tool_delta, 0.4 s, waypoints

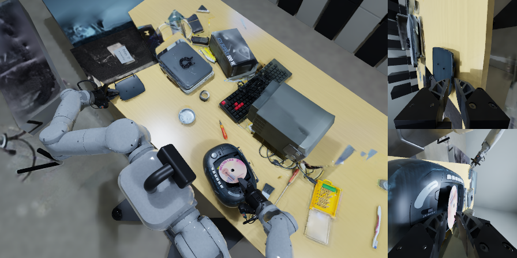R 197 1102 212, -42 52 74, -27 -85 45, 19. L -413 1242 709, 58 63 51, -47 78 -42, 9. Camera 1262, 0 93 37, 100 0 0

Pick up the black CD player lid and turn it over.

R502499501502500500501 L498501499500499499491
